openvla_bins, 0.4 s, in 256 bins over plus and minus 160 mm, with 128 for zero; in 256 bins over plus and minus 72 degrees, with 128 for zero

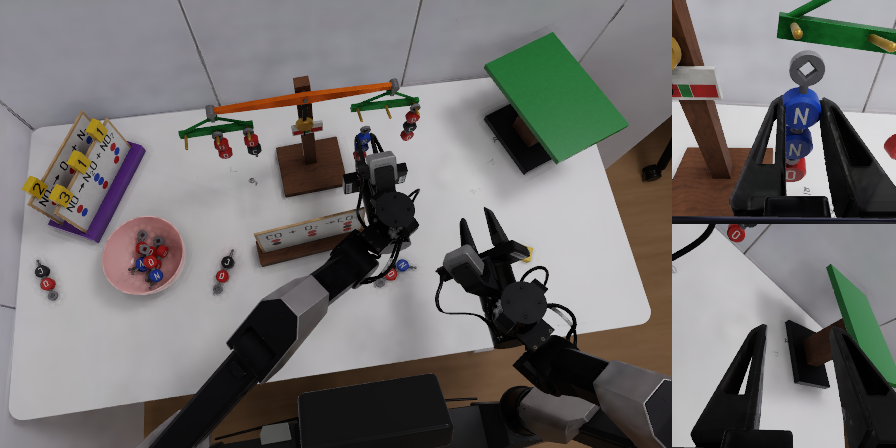R 223 -5 784, -13 -88 47, 69 -42 -59, 37. L 49 -142 853, -22 -92 33, 98 -21 7, 23. Camera 944, 0 -32 -95

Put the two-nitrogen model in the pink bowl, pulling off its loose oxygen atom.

128 128 128 128 128 128 98 129 134 123 128 128 128 0
